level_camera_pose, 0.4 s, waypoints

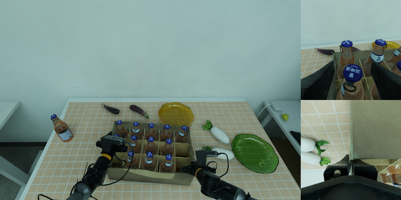R 216 757 323, 3 77 63, -100 0 5, 4. L -156 688 436, 19 23 95, 98 -1 -20, 64. Camera 905, 1 71 71, 100 -1 0
R554689331503577563400500505004 L461672359519523595598499480064

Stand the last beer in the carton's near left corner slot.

R554689331503577563400500505000 L459680351517538591598500481064
